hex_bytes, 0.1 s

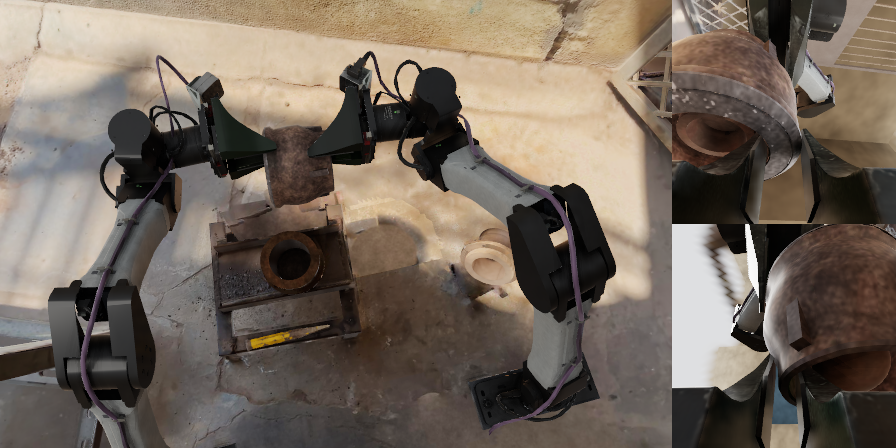R -29 734 328, -99 -1 -13, 0 100 -10, 15. L -100 730 328, 97 -1 22, -4 -99 13, 27. Camera 1328, 0 96 28, 100 0 0

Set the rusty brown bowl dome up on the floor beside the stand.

7FD8077FD800800800FFF8077BA7E18048187CF852
